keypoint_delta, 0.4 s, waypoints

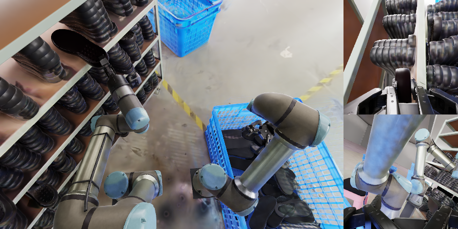R 370 826 274, -80 6 -60, -56 -42 71, 88. L -287 530 530, -52 -7 85, 3 99 10, 29. Camera 1452, -2 88 47, 100 2 0

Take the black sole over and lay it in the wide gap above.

R500500500 L444512534492495494499515502
